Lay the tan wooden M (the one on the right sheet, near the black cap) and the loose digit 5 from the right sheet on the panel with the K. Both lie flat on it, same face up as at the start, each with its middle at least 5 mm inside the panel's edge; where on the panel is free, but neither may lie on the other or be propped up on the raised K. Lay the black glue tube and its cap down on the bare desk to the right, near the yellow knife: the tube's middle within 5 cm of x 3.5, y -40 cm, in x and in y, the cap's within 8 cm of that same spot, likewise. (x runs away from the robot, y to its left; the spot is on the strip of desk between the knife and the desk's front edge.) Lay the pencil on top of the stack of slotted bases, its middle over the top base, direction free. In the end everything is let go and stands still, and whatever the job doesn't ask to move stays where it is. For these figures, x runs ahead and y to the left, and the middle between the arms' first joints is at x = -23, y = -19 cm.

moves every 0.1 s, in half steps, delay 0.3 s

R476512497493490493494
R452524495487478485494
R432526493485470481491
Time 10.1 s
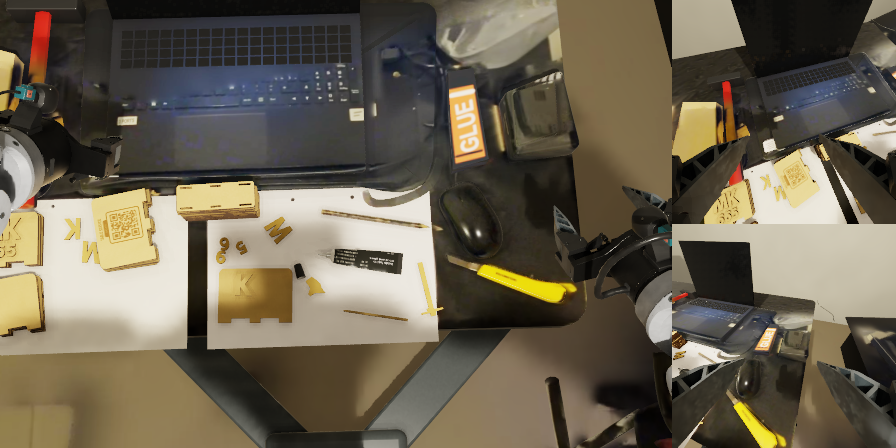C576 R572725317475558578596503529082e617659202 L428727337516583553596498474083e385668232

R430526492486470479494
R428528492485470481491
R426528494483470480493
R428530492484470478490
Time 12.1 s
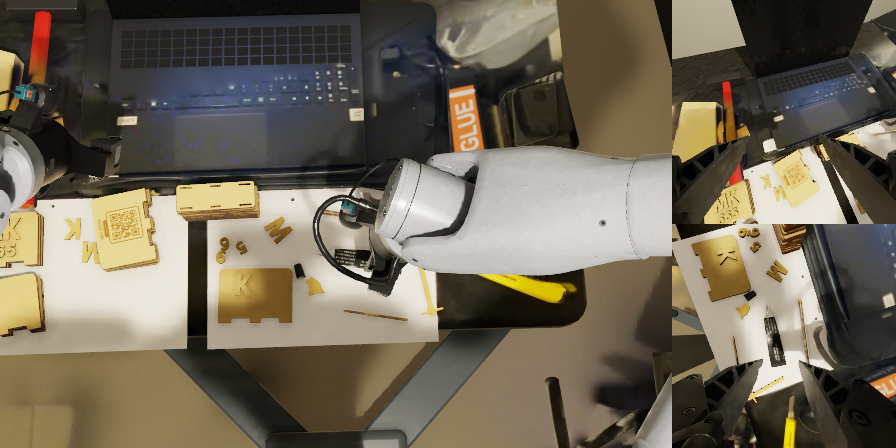C576 R514754309489599509529495595040e582643290 L428727337516583553596498474083e385668232

R480512496497490495500e446482514
R484514497497492495500e442478513
R485512501497492493500
R485510501497494495500
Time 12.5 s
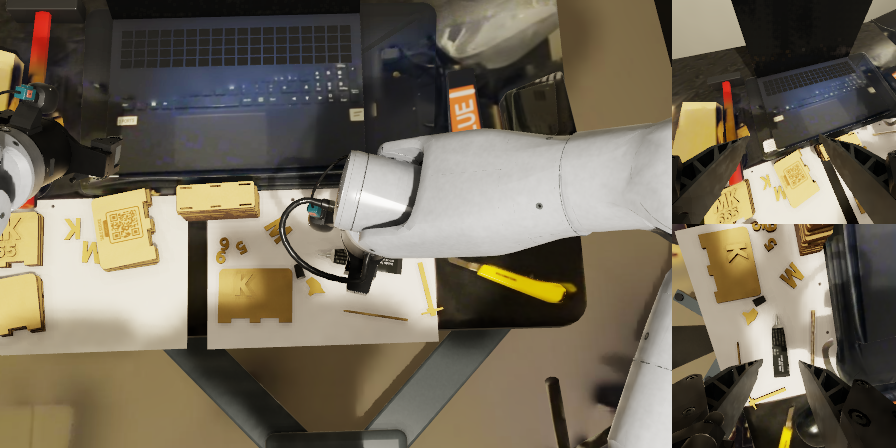C576 R508757308494600504521498598040e570641295 L428727337516583553596498474083e385668232

R490510500497494495500
R493510497499494496500e460488504
R493510497499496496500e459486502
R492506500499494496500
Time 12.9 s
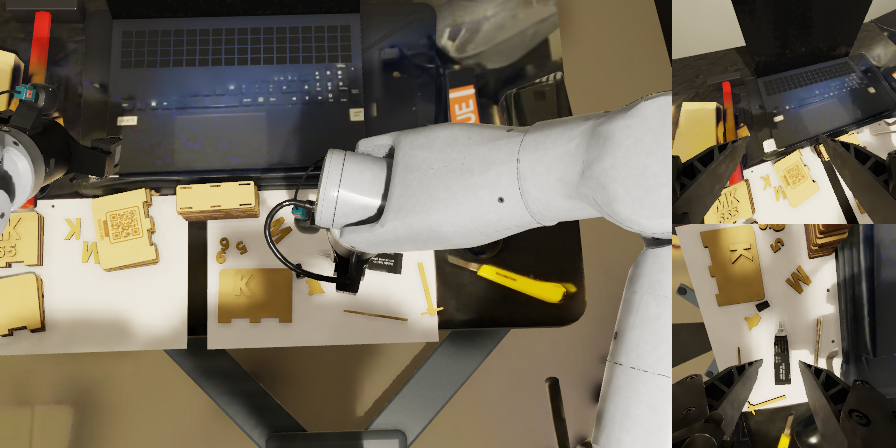C576 R505758309497600501516499599040e562639296 L428727337516583553596498474083e385668232

R491506502
R496506501
R498504498e485496501
Re488494500
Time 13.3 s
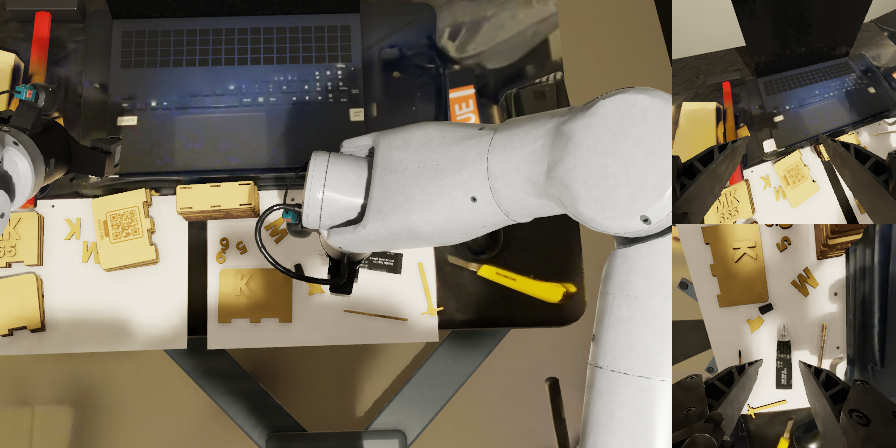C576 R504760309499600501513500599040e557638297 L428727337516583553596498474083e385668232

hold
hold
hold
R501524504498494500500
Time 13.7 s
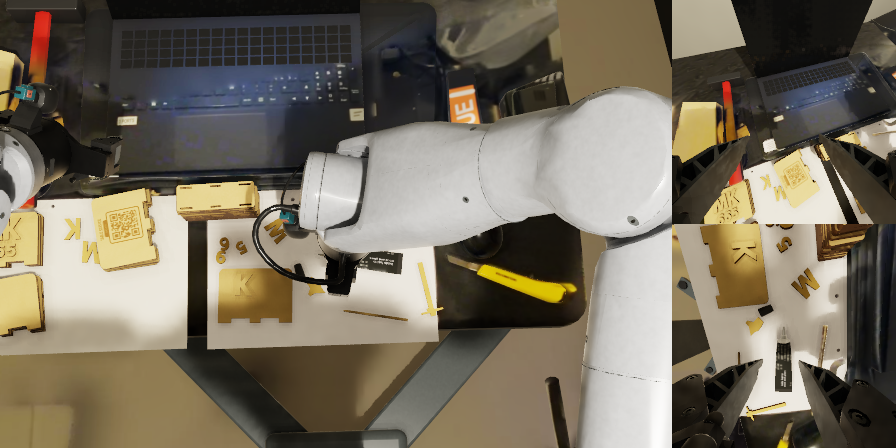C576 R504760308499600500513500599040e555638297 L428727337516583553596498474083e385668232

R503546507498490500500
R506538503
R503534496
R500536500
R501530496
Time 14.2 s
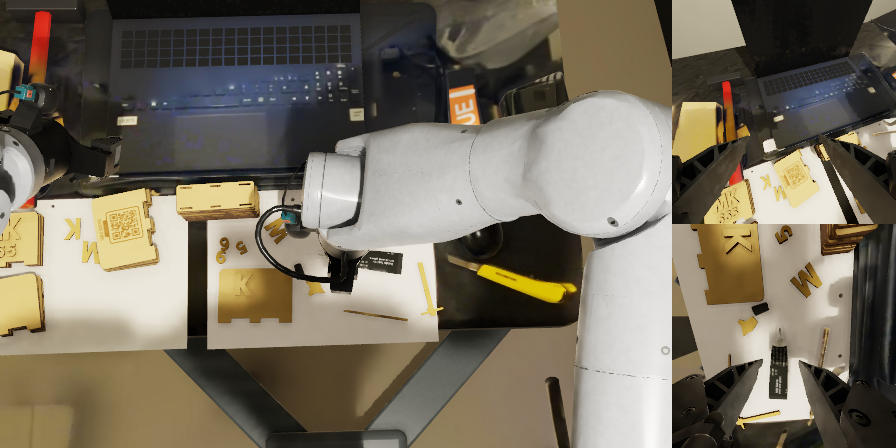C576 R504766309500600500509500600040e553641297 L428727337516583553596498474083e385668232

R500514498500500498470
R500504500500500500470
R500502500500500500483
R500502500500500500491
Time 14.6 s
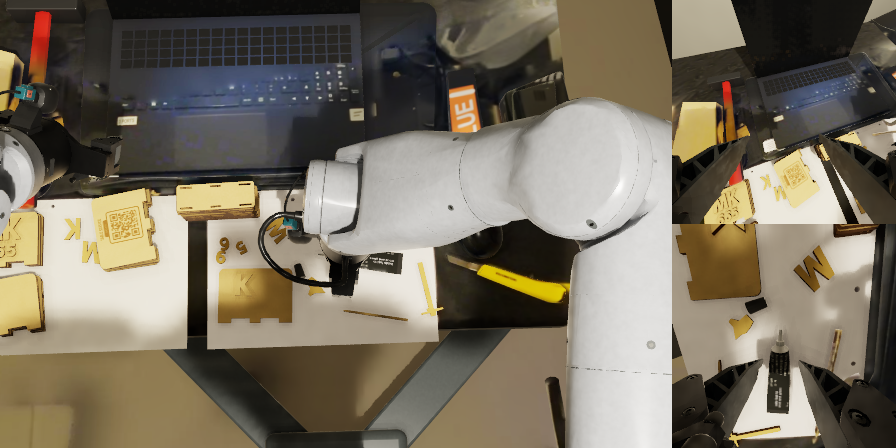C576 R504770309500600500509500600028e552645298 L428727337516583553596498474083e385668232

R502502500500500500491
R502502500500500500491
R502494498
R502486498
R500470500
R498458502
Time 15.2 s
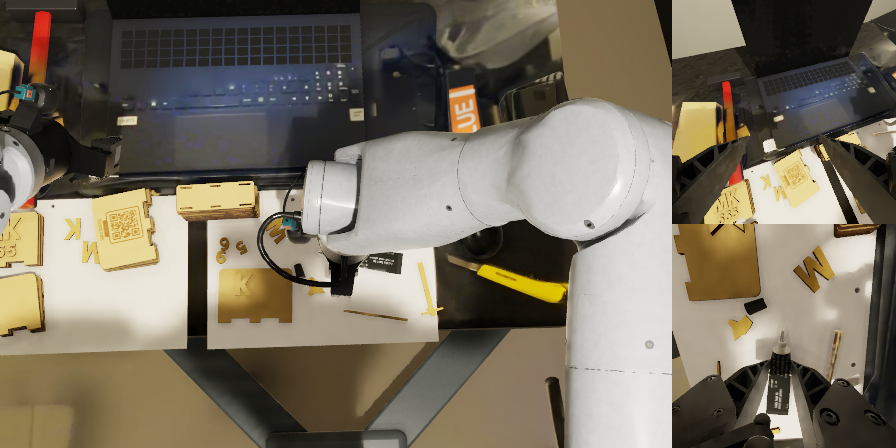C576 R504770309500600499509501600020e552644298 L428727337516583553596498474083e385668232

R498470502
R500488502
hold
hold
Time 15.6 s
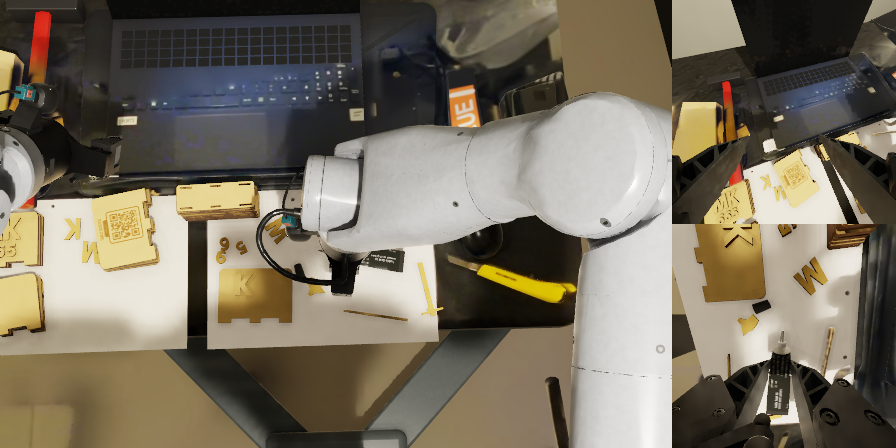C576 R504765309500600500509500600020e553641297 L428727337516583553596498474083e385668232

R527486489
R551474479500502500490
R543480490
R545490488
R558494483502502500490
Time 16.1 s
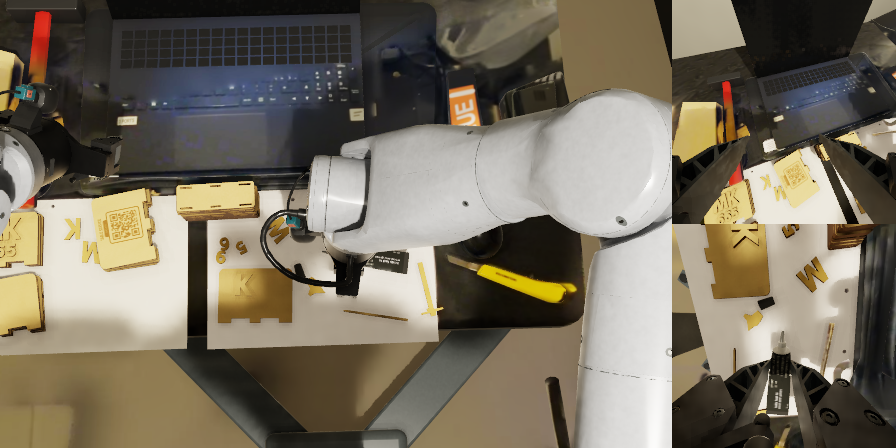C576 R509762307500600499509501600020e557637296 L428727337516583553596498474083e385668232

R574496476
R550496485
R550498483500504500490
R561500481
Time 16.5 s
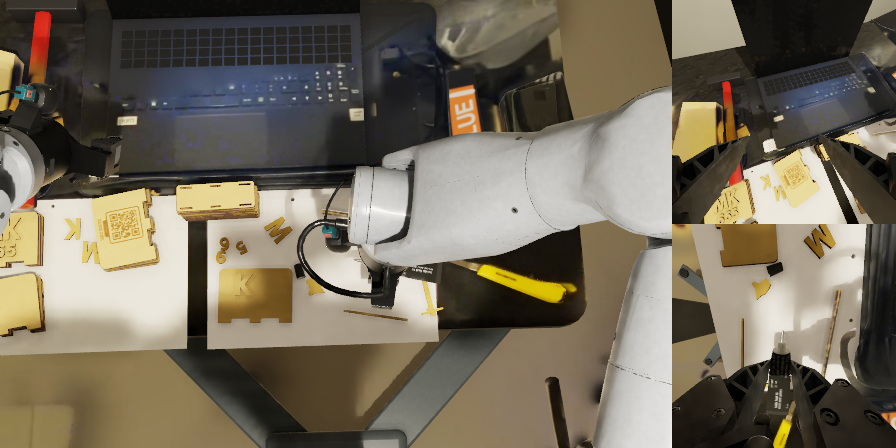C576 R519761304500600500510500600020e565634295 L428727337516583553596498474083e385668232

R574502476
R550500485
R548504483500504500490
R557510481
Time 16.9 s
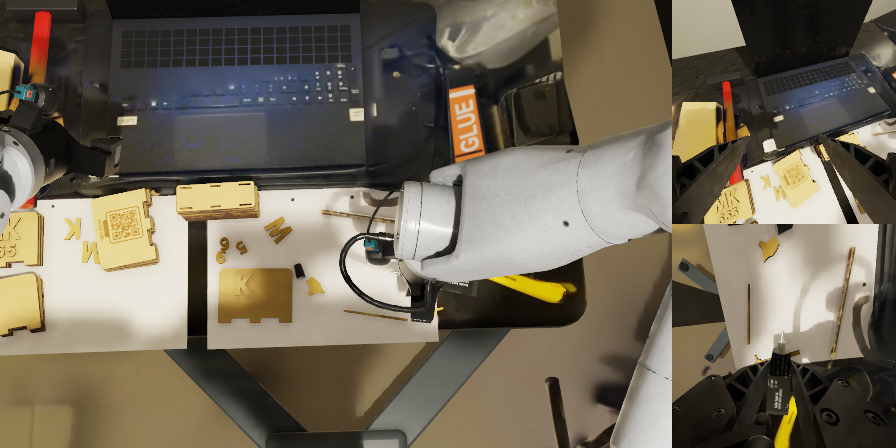C576 R531761300500600500511500599020e573631292 L428727337516583553596498474083e385668232

R572514473498504500490
R544508484
R533524488
R529538489502502500490
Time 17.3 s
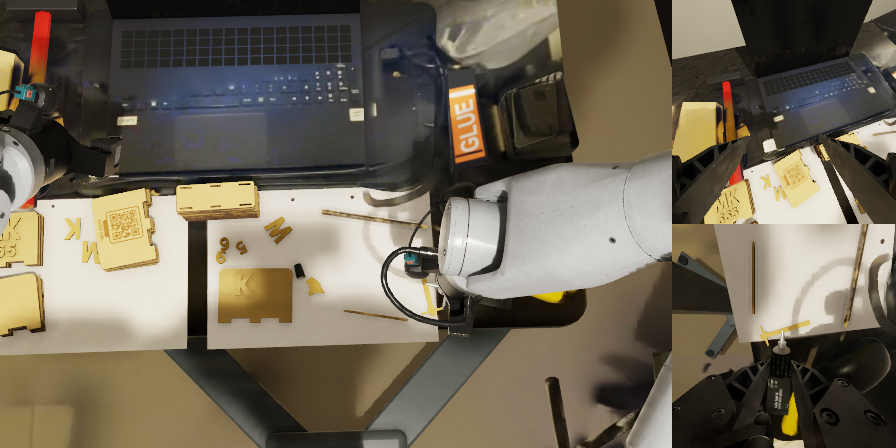C576 R542762296500600500512500599020e579631289 L428727337516583553596498474083e385668232

R529534487
R512526492
R502526500
R500518500500500500514
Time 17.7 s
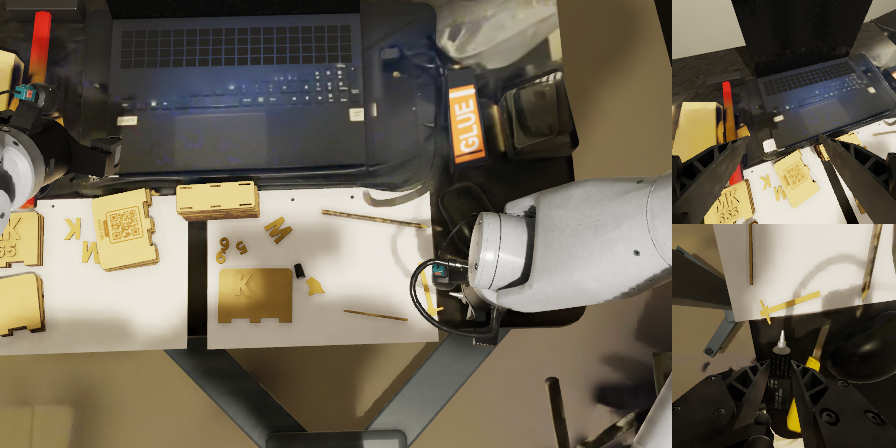C576 R547767294500600500514500599020e583633288 L428727337516583553596498474083e385668232

R498506500500500500513
R498500502500500500509
hold
hold
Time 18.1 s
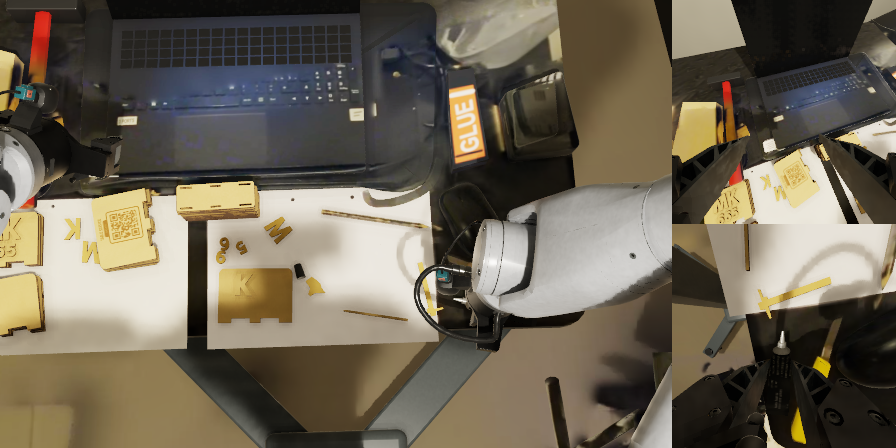C576 R548771294500600500515500599031e583636289 L428727337516583553596498474083e385668232

hold
R500490502
R500480500
R500464500e520476483
R502456498e522468480
R497470504
